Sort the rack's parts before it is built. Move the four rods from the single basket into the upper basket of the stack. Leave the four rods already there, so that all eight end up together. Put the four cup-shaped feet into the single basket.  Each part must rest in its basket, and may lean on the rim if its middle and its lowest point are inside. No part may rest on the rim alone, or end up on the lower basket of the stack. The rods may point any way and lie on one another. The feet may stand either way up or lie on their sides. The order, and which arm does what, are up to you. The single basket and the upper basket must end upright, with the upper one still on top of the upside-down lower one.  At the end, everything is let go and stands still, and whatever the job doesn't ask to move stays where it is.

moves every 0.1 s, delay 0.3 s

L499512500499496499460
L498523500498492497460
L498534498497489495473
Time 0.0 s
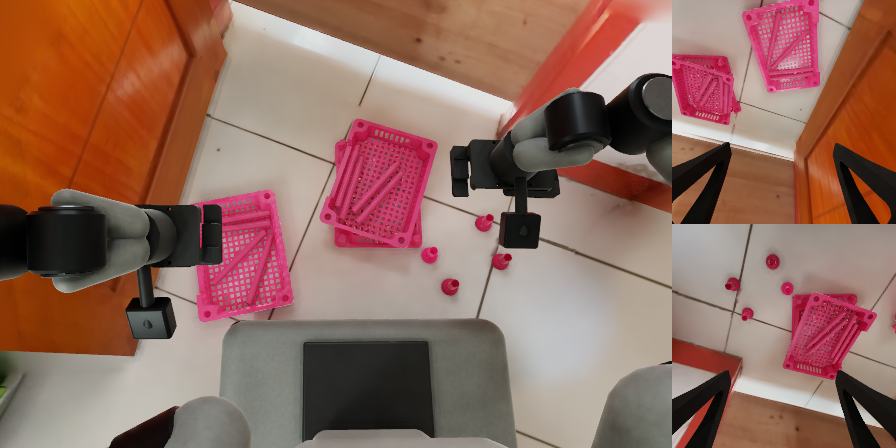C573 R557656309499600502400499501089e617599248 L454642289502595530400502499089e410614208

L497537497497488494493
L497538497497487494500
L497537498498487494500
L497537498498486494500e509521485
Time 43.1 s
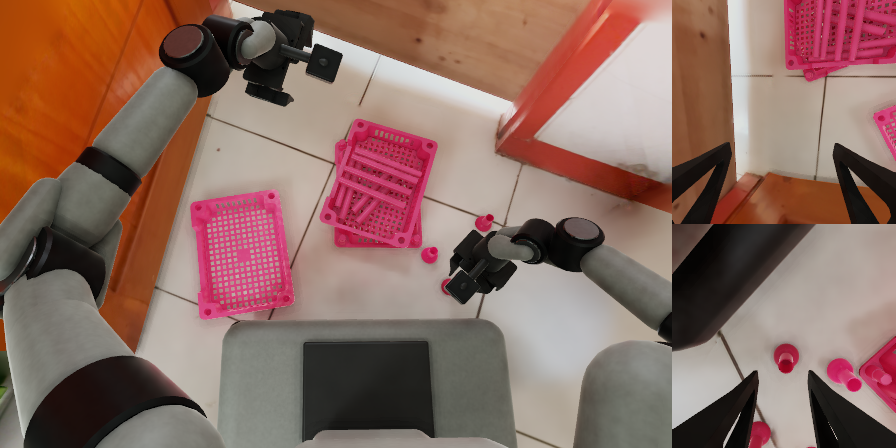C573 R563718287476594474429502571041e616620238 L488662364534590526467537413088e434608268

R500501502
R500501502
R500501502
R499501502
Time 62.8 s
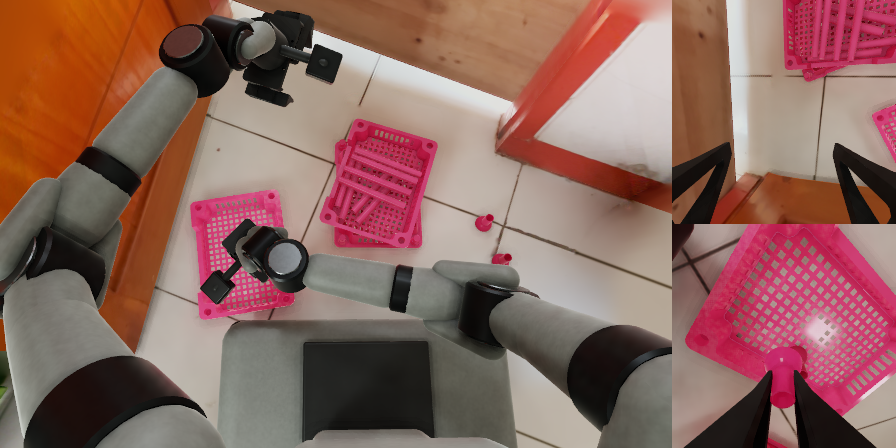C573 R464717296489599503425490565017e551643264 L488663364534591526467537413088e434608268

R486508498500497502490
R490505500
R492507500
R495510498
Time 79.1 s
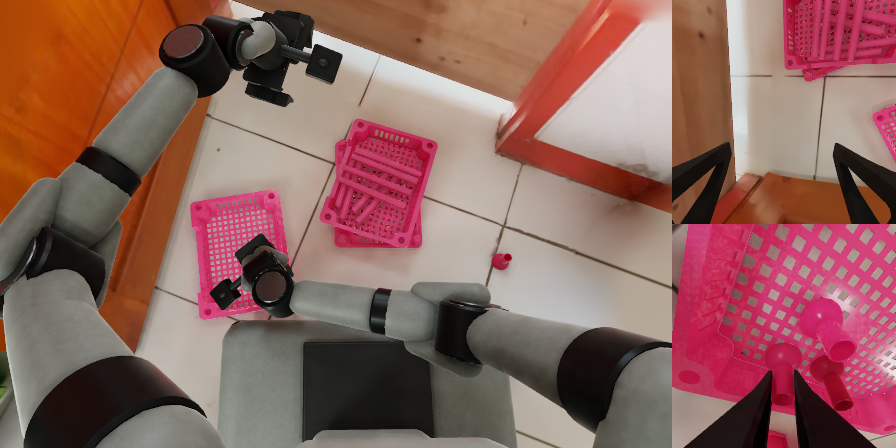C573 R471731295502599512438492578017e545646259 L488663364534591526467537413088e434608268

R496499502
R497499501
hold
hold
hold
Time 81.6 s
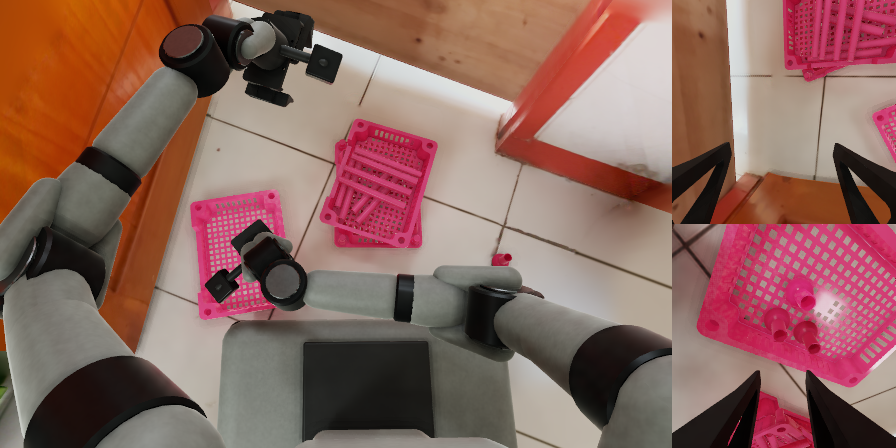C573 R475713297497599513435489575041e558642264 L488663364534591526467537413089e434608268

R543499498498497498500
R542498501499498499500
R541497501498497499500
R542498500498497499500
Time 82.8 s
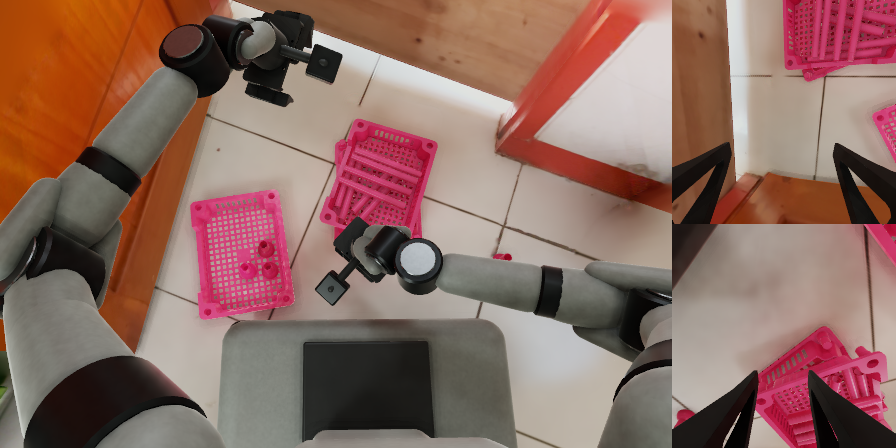C573 R520710297498600507425494566041e596625258 L488663364534591526467537413089e434608268

R540497502499498500500
R540498502499498500500
R540498501498498499500
R540498502498498499500
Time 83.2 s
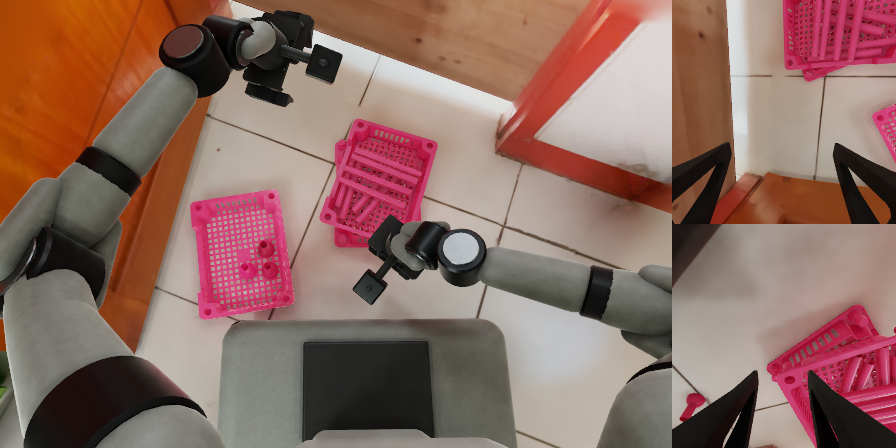C573 R534710297498600505422495562041e604617255 L488663364534591526467537413089e434608268

R541499503499498499500
R543500503499498499500
R542500502498498499500
R541500504498498499500
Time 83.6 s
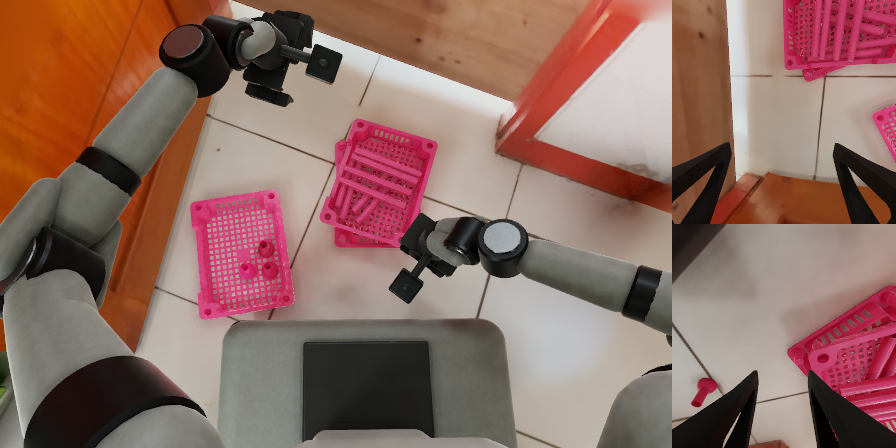C573 R548709298498600503419496558041e610610251 L488663364534591526467537413089e434608268

R540500504499498499500
R540500503499499499500
R541500502499498499500
R541500504499498499500
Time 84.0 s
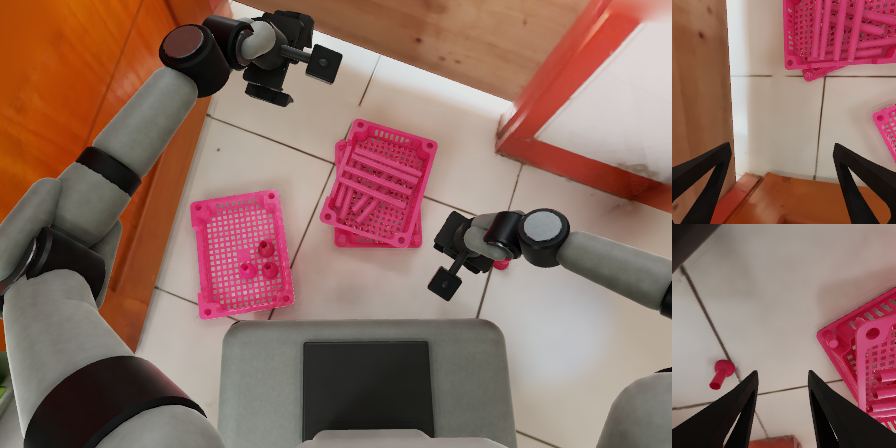C573 R561710299498600501416497555041e613605248 L488663364534591526467537413089e434608268

R540500504499498499500
R538502504499498498500
R534503503499498498500
R525502502
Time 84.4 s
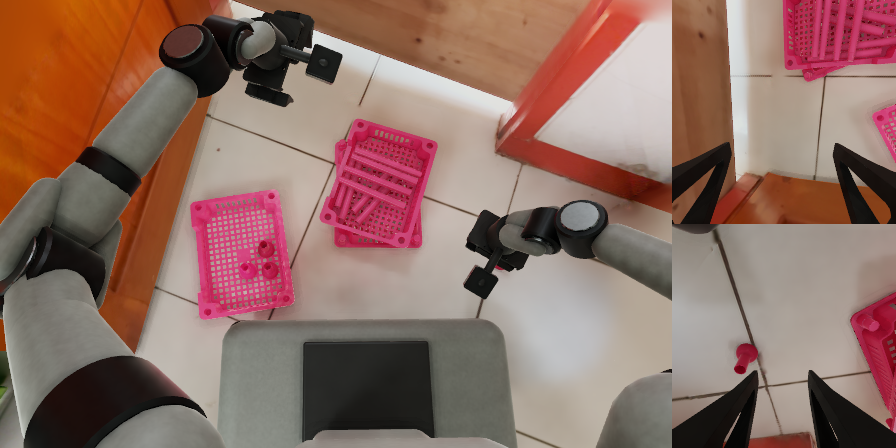C573 R575711300498600499414498552041e614601246 L488663364534591526467537413089e434608268

R518506502500499500500
R513510500
R512512499
R503510499
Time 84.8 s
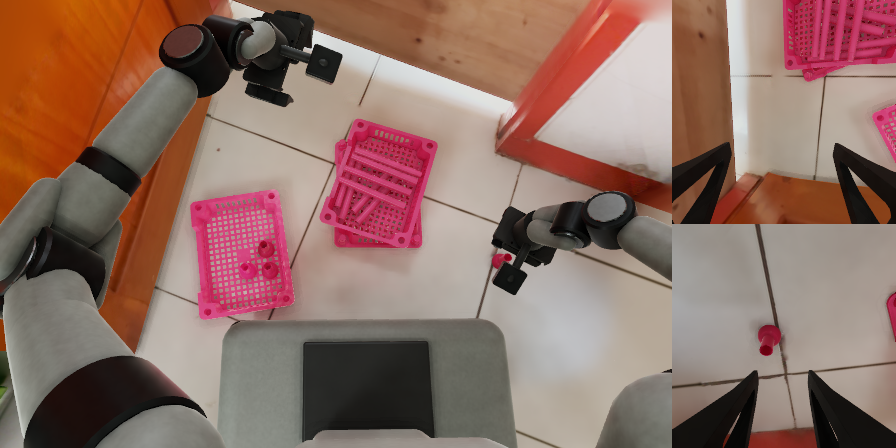C573 R587712302499600499413500549041e615601246 L488663364534591526467537413089e434608268

R502507500500499500500
R503504500
R501505500e501507498
R500506500e500509498
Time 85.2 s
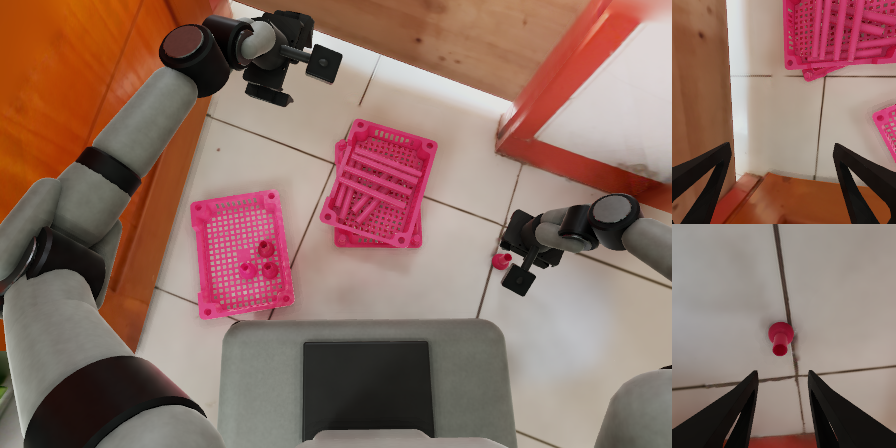C573 R591716301500600498413500549041e614603247 L488663364534591526467537413089e434608268

R500508497
R498508495
R498505497
hold
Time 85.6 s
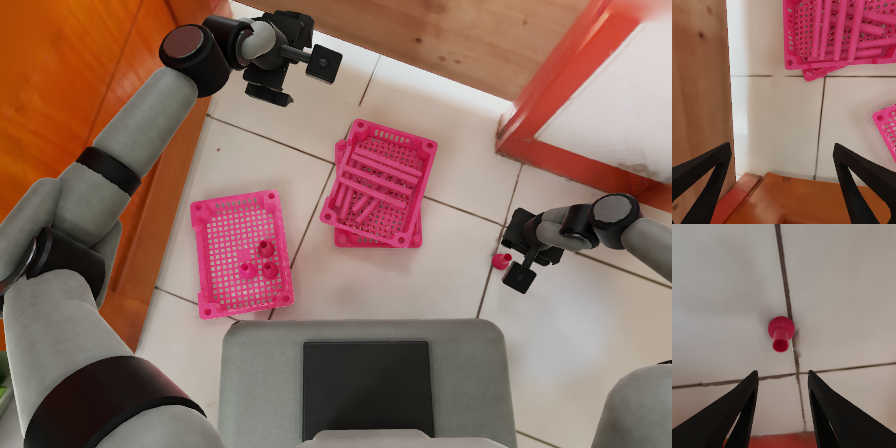C573 R592718302499600499413500549041e614605246 L488663364534591526467537413089e434608268

hold
hold
hold
R502510499
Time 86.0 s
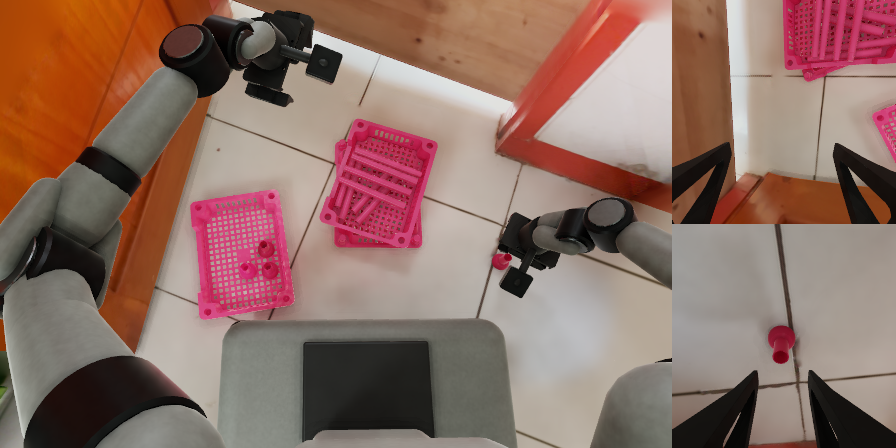C573 R591720301499600498413500549041e614607247 L488663364534591526467537413089e434608268

R502520498
R499526497
R494525498
R495519501
R496514501
R497508500500499501487
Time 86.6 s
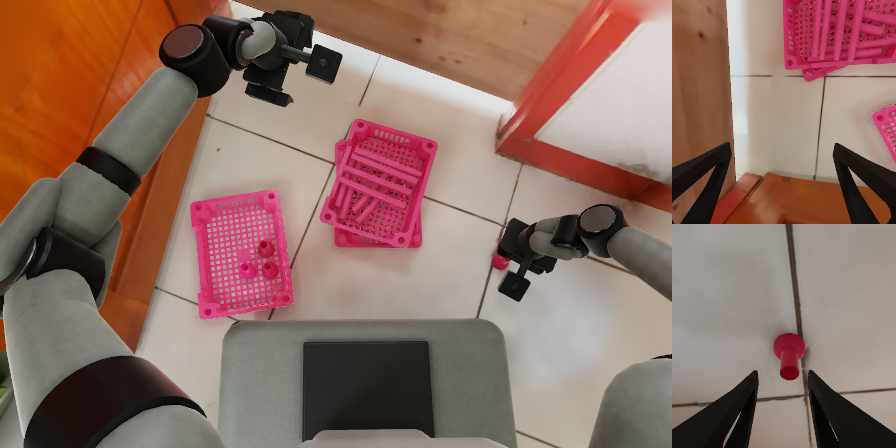C573 R593728301501600498413502549041e612612248 L488663364534591526467537413089e434608268

R497504500500500501487
R497501501500500501464
R498500501500500501473
R498500501500500501483
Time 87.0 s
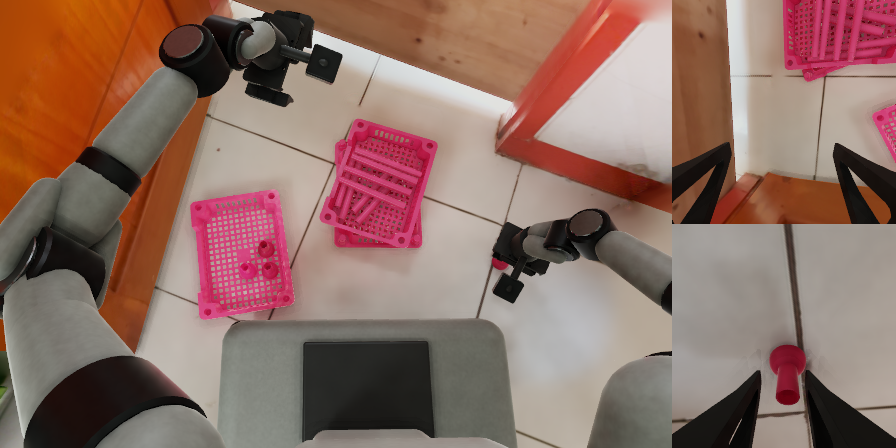C573 R593732301501600498412501548032e611616249 L488663364534591526467537413089e434608268

R498500500500500501483
R498500500500500501483
R498489500
R498477500
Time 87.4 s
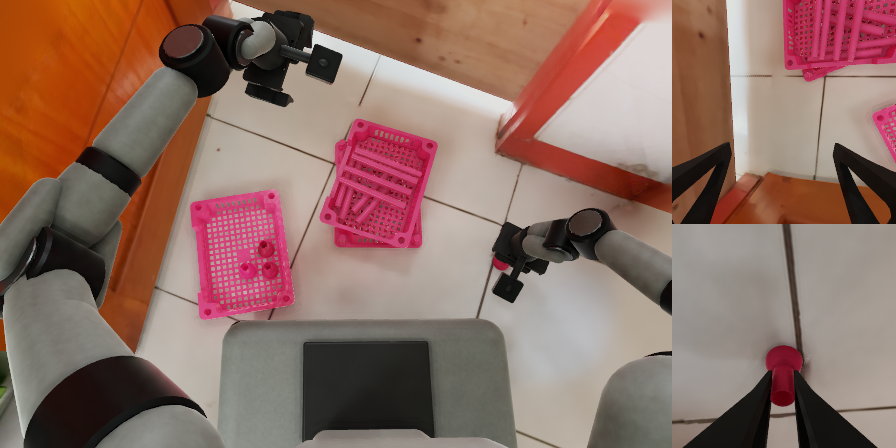C573 R592732301500600498412501548018e611615248 L488663364534591526467537413089e434608268

R494461501500503500490
R496454500499507499490
R486460498498512500490
R481469498498516500490
R486484495498510500490
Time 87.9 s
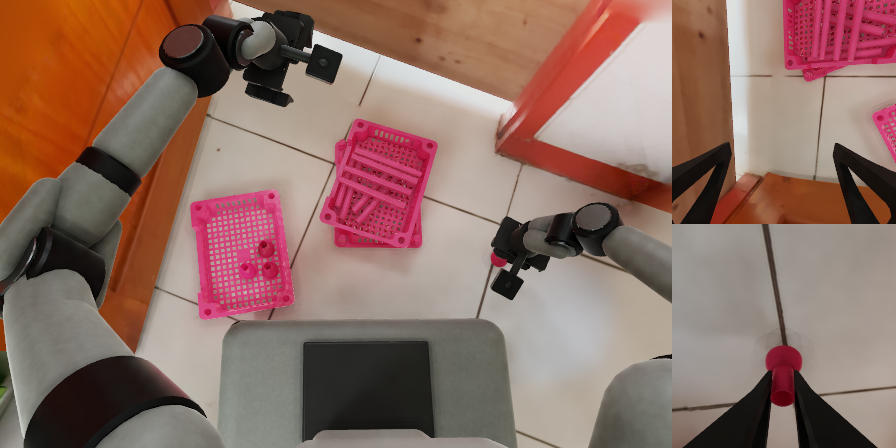C573 R587720301497600498414499551018e613609247 L488663364534591526467537413089e434608268

R497495495499503499490
R507500497
R505499497
R504499497
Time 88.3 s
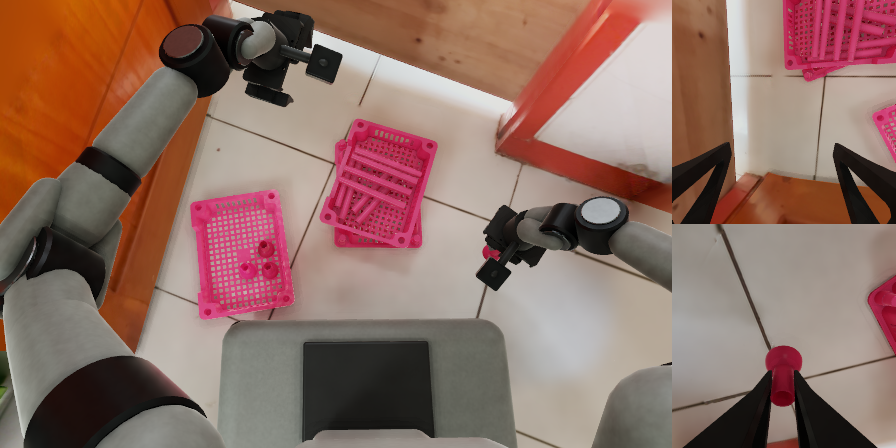C573 R581712301495600497421498562018e615603245 L488663364534591526467537413089e434608268

R504500497
R502499499
hold
hold
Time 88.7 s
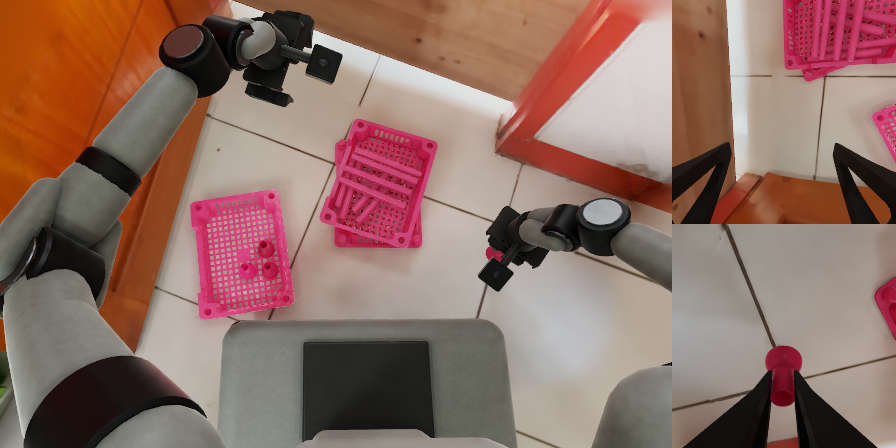C573 R582712300497600497422499563018e616602245 L488663364534591526467537413089e434608268

hold
hold
hold
hold
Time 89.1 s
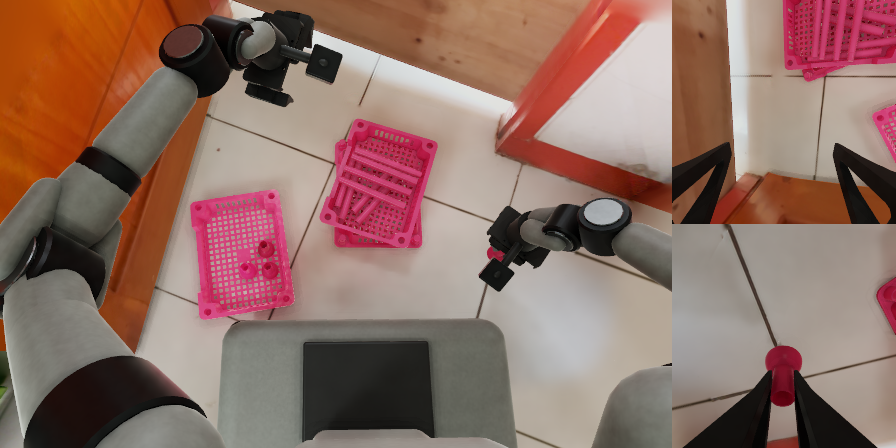C573 R582712300497600497422500563018e616602245 L488663364534591526467537413089e434608268

R491500498
R482500497499500500490
R470500494498500502490
R464500495499501502490
R457499494499501502490
R458500494
R460500494499501502490
